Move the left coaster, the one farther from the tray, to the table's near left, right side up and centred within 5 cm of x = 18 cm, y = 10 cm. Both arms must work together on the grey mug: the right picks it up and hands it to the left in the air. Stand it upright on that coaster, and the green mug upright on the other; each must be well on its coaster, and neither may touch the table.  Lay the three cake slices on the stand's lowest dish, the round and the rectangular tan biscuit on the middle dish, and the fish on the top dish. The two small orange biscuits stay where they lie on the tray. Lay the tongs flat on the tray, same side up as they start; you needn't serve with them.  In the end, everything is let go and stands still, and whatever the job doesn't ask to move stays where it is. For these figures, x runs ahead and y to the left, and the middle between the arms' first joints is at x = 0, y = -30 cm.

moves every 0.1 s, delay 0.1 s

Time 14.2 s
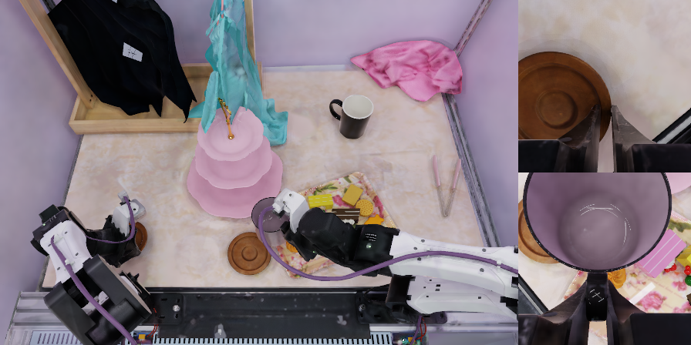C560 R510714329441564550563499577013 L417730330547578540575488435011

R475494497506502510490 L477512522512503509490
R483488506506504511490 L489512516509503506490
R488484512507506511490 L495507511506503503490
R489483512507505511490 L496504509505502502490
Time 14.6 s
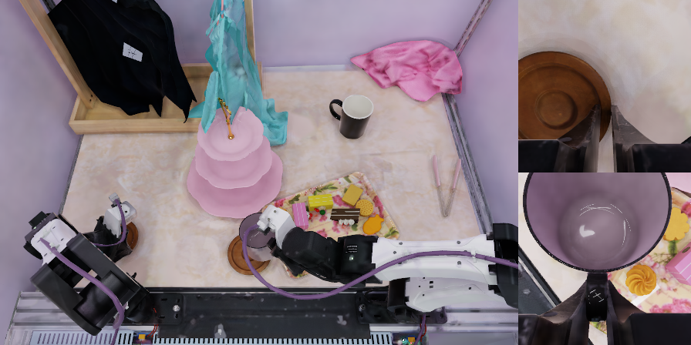C560 R505718323440565547561499579013 L411734333545578544575494434011

R490484512507505510490 L496501508504502502490
R491485511506504509490 L496501508504502502490
R491485510505504509490 L496501508504502502520
R491486508504502508490 L496501508504502502519
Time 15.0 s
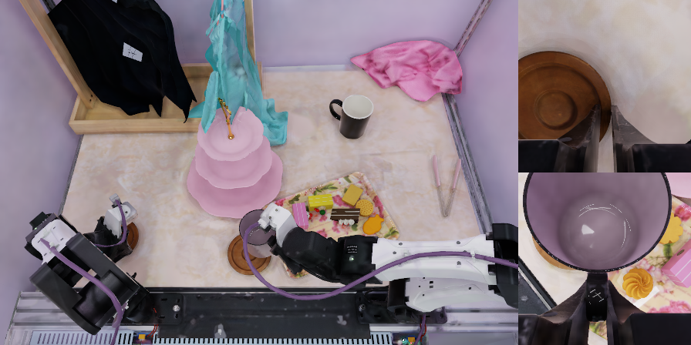C560 R504717325440562551563498577013 L411734333545578545575495434011

R491487505503501508490 L496501508504502502518
R493489503502501506490 L493502508504502504500
R494492501502500504490 L493502508504502504500
R497495501 L492502508504502505500
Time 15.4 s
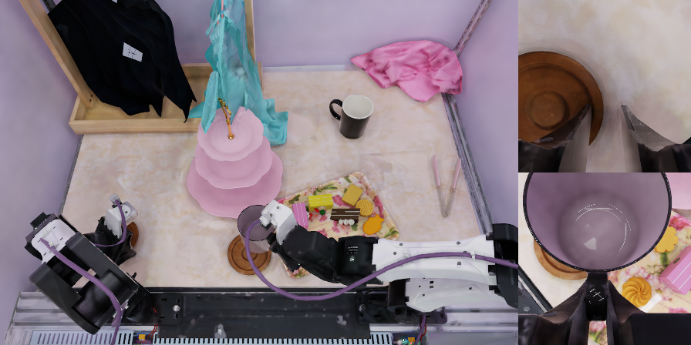C560 R503715327438558553565499576013 L413734333546577545575493434029

R498498500 L493502508504502504500
L492502508504502505500
L492502508504502505500
L498489504502502502500
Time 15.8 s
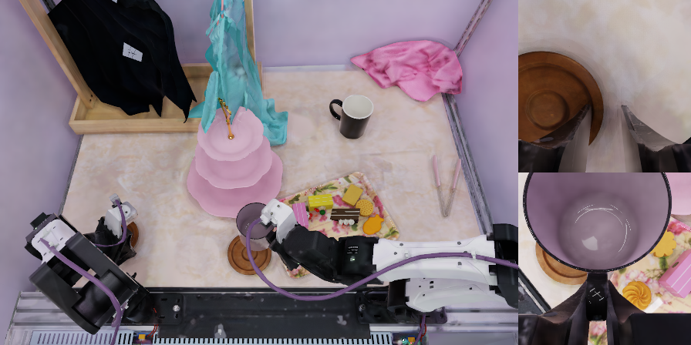C560 R502714327437555555566500576013 L413734333546577545575493434029

L504477499500502499500
L513457500499503497500
L519439504499504497500
L530436520504507500500
L543443531507508500500
